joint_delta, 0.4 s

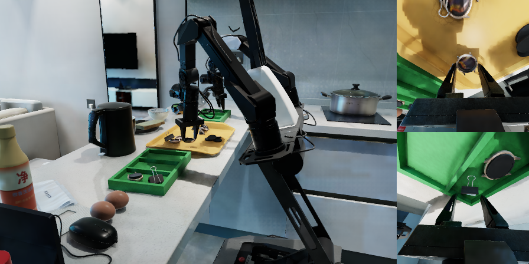R joints -15 128 -86 38 -4 -54, 356 -452 57, -15 -13 -98, 65 -76 1, 50. L joints -32 119 -56 6 9 7, 293 146 46, 8 -8 -99, -61 -79 2, 44. Camera -152 1132 389, 37 -89 -28, -92 -38 0

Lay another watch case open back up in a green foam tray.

R500500500500500500499 L498497499504503499490
